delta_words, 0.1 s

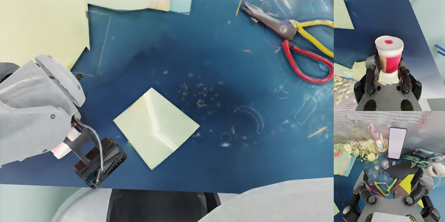R 440 652 319, -11 57 81, 99 1 13, 121. L -66 804 68, 0 100 1, -71 1 -70, 39. Camera 838, 15 98 11, 99 -15 0

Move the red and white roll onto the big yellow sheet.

L left 2 down 6 tipaway 0 close 39
